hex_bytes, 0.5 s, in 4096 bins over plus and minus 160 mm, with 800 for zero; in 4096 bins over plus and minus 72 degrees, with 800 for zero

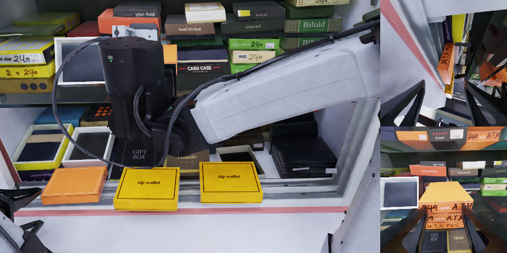R -80 190 505, -1 1 100, 100 0 1, 64. L -307 428 390, 43 28 86, 13 -96 25, 72. Camera 495, 0 52 85, 100 1 0

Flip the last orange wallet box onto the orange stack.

7349A46EB8D07676475968BA81190D807835817458
